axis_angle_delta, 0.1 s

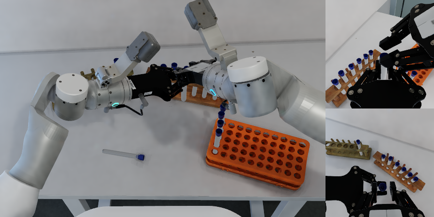R 542 -21 261, 68 35 -64, 45 -89 -1, 25. L 544 -16 226, 42 -85 -31, -89 -45 0, 12. Camera 24 7 878, 56 3 -83, 1 -100 -3

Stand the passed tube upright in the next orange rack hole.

right position: 0.4 0.4 -0.7; rotation: -0.34 0.87 0.37 0.2; gripper: 0.0
left position: 0.0 0.0 0.0; rotation: -0.16 0.18 0.97 0.1; gripper: 0.0
